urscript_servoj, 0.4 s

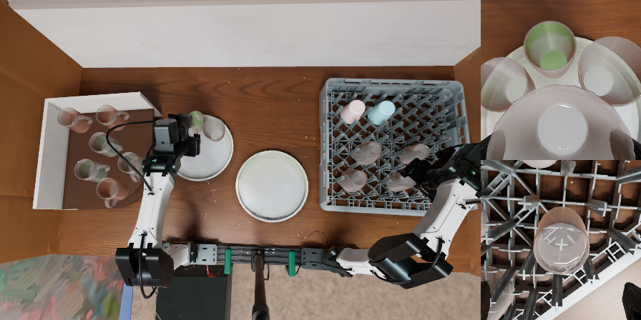R joints -40 102 88 -67 0 2, 272 -492 170, 13 -11 -99, -69 -72 -1, 80. L joints 1 88 67 -36 5 5, 398 246 181, 56 -6 -82, -11 -99 0, 63. Camera 146 7 1042, 20 7 -98, 3 -100 -6
servoj([-0.6952, 1.7747, 1.5444, -1.1734, 0.0035, 0.0388]) # right
rq_move(44) # right
servoj([0.0102, 1.5359, 1.1766, -0.6206, 0.0877, 0.0941]) # left
rq_move(90) # left

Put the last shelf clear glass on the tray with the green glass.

servoj([-0.6921, 1.8387, 1.3919, -0.9581, 0.0230, 0.0466]) # right
servoj([0.0148, 1.6213, 0.9981, -0.3763, 0.0884, 0.0992]) # left
rq_move(117) # left
